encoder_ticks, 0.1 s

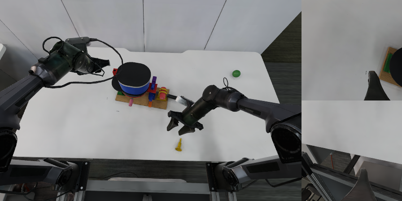R joints 21 93 -41 40 56 0, 162 -112 133, -31 51 -81, -19 -86 -47, 54. L joints -18 90 -69 19 48 -38, 385 236 253, 49 10 -87, 19 -98 0, 37. Camera -12 3 765, 44 -2 -90, 0 -100 2
2283,3105,1581,2500,2687,2048,54,1839,3068,1259,2264,2595,1611,37

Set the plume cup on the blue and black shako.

2329,3090,1598,2458,2670,1966,55,1840,3071,1257,2260,2586,1614,37
